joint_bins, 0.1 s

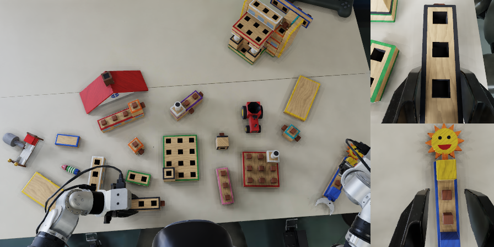R joints 4 -60 -42 8 105 72 -55, 204 -423 64, 40 -34 -86, -68 -73 -3, 36. L joints 4 72 -14 -20 -23 3 -63, 161 137 28, -3 -71 -70, -100 3 1, 31. Camera 69 12 950, 31 -2 -95, -8 -100 0

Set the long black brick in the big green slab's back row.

128 128 128 128 128 128 128 112 129 129 130 127 126 129 128 54
